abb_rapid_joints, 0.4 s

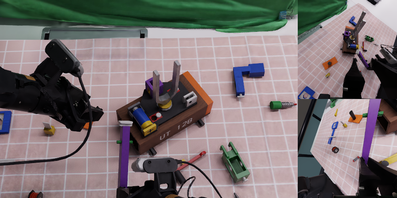R joints 57 100 -44 0 -12 49, 224 69 72, 38 65 -66, 30 -76 -57, 17. L joints -6 87 -75 -40 64 54, 343 134 227, 27 -61 -75, -78 -59 20, 40. Camera -1 14 861, 49 1 -87, 3 -100 0
T_ROB_R: MoveAbsJ [56.9,100.0,-43.7,-0.5,-11.6,48.7], vmax, fine, tool0;
T_ROB_R: g_MoveTo 17.4;
T_ROB_L: MoveAbsJ [-6.1,87.3,-74.7,-40.4,63.9,54.1], vmax, fine, tool0;
T_ROB_L: g_MoveTo 39.7;

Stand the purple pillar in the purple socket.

T_ROB_R: MoveAbsJ [53.8,97.6,-37.5,1.9,-29.5,34.6], vmax, fine, tool0;
T_ROB_R: g_MoveTo 0.0;
T_ROB_L: MoveAbsJ [-8.0,89.2,-75.8,-43.9,63.6,57.5], vmax, fine, tool0;
T_ROB_L: g_MoveTo 40.1;
